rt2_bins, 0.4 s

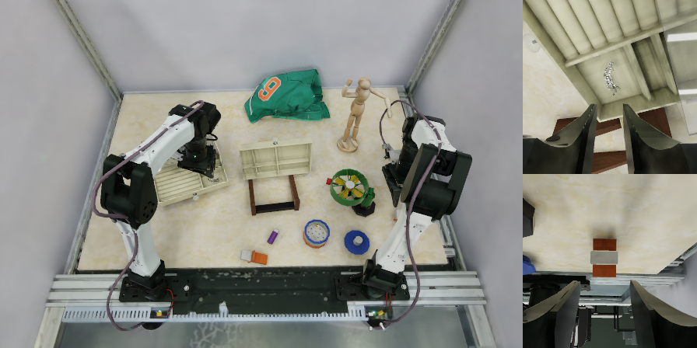R 237 -426 68, -32 -2 -95, 8 -100 -1, 47. L 334 165 99, 0 17 -99, 100 -6 -1, 24. Camera -165 -23 952, 50 2 -87, 0 -100 -3

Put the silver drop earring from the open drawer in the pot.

0 128 128 128 128 128 128 111 126 129 112 128 128 128 184
